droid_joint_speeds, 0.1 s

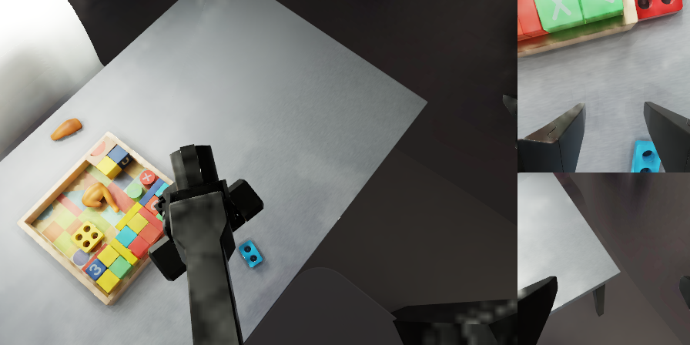R joints 0 71 75 -44 1 0, 356 -253 285, 76 -2 -65, -1 -100 2, 86. L joints -6 108 77 -49 -5 -25, 382 226 55, 18 6 -98, 33 -94 0, 43. Camera 222 191 733, 32 -12 -94, -34 -94 0

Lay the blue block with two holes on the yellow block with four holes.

[0.00, 0.00, 0.00, 0.00, 0.00, 0.00, 0.00, -0.47, -0.43, -0.68, 0.23, -0.03, -0.24, 0.49]
